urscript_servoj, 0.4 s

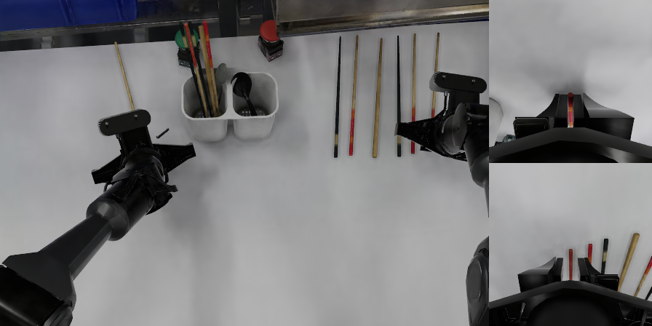R joints -6 126 -88 0 43 3, 471 -348 35, 26 -3 -96, 15 99 1, 20. L joints -31 125 -77 43 32 -80, 452 139 17, 51 15 -85, -28 96 0, 5. Camera 108 -30 1019, 31 0 -95, 1 -100 0
servoj([-0.0993, 2.2039, -1.5286, 0.0016, 0.7472, 0.0471]) # right
rq_move(196) # right
servoj([-0.5470, 2.1750, -1.3386, 0.7541, 0.5585, -1.3903]) # left
rq_move(241) # left

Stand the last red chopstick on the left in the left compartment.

rq_move(198) # right
servoj([-0.6285, 1.9572, -1.2679, 0.7220, 0.7857, -1.5782]) # left
rq_move(255) # left
